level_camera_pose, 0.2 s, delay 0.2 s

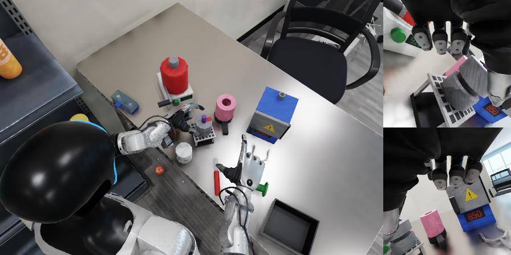R 115 643 239, -47 51 72, -62 39 -68, 82, tips -3 -51 139, -6 -163 131, 15 -88 86, 26 -92 78, 38 -100 70. L 17 681 361, 86 48 -19, 21 1 98, 72, tips -4 60 131, -5 157 129, 11 95 81, 26 99 78, 41 102 69. Camera 781, 0 89 45, 100 0 0
R529661310453551572438539432082t500500500i500500500m500500500r500500500l500500500 L504670340586548481521501598072t500500500i500500500m500500500r500500500l500500500

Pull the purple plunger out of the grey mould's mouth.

R529661310453551572438539432085 L505670339587547511488501599076
